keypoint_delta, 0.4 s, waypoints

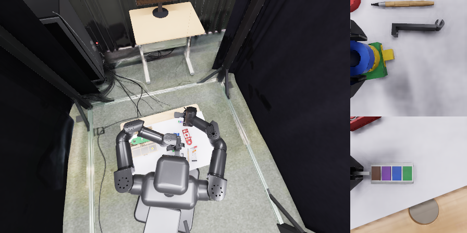R 138 1256 462, 0 100 0, 10 0 99, 4. L 32 1212 213, 1 100 -1, -100 1 0, 52. Camera 1294, 2 92 38, 100 -2 0

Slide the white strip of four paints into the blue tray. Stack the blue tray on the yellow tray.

R500502500501499504500500495 L500505500541499501459499501
